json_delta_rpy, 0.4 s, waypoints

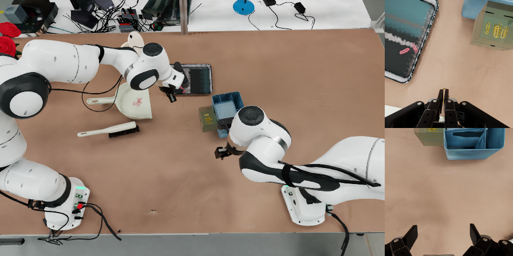R 113 -196 186, 0 -1 -100, 19 -98 1, 88. L 421 60 131, 2 -11 -99, -93 -36 2, 7. Camera -192 -29 1141, 41 -1 -91, -2 -100 0

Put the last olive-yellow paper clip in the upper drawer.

{"right": {"position": {"x": 0.0, "y": 0.1, "z": 0.0}, "rotation": {"roll": 0.0, "pitch": 0.1, "yaw": 0.0}, "grip": 1.00}, "left": {"position": {"x": -33.7, "y": -135.3, "z": -7.5}, "rotation": {"roll": -8.1, "pitch": -3.6, "yaw": -7.4}, "grip": 0.00}}
